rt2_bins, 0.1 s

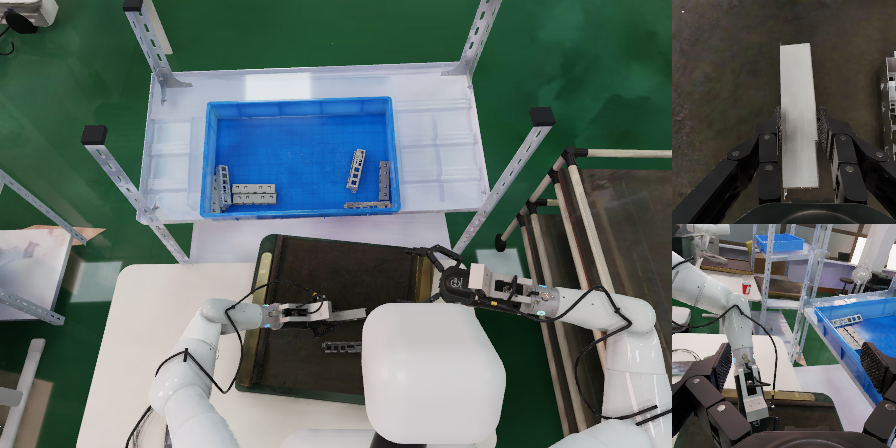R 392 -64 539, 22 97 -9, 96 -20 18, 99. L 438 53 93, 20 -73 -65, -98 -12 -17, 30. Camera 59 58 1363, 48 1 -88, 1 -100 -1

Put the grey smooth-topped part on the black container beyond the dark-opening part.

0 128 128 128 128 128 128 0 127 128 125 128 129 127 255
